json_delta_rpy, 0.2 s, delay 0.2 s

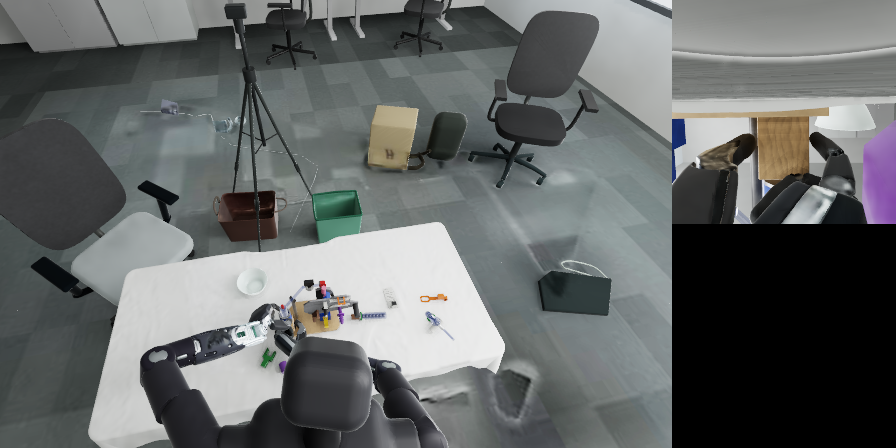R 408 122 39, 96 11 -26, -10 99 2, 50, tips 17 6 127, 21 84 147, 6 38 86, -11 34 83, -29 33 81. L 409 128 111, 29 -41 -86, 81 59 -1, 40, tips -35 4 128, -35 75 145, -11 34 84, 6 36 82, 22 39 80. Camera -67 -34 1186, 63 -3 -78, -5 -100 0

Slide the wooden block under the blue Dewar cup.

{"right": {"position": {"x": -18.4, "y": -2.0, "z": 13.4}, "grip": 0.58}, "left": {"position": {"x": 0.1, "y": -0.1, "z": -2.8}, "grip": 0.00}}
